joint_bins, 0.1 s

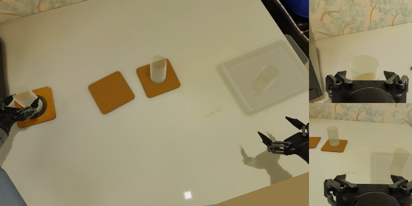R joints -117 71 70 136 25 -28 -30, 308 -330 180, 80 21 -56, 27 -96 2, 103. L joints 50 -61 -53 -72 -1 21 53, 606 461 92, 83 -30 -47, -34 -94 0, 89. Camera 128 82 976, 38 -8 -92, -20 -98 0

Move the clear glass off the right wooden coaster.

128 128 128 128 128 128 128 255 134 130 123 120 126 133 131 223
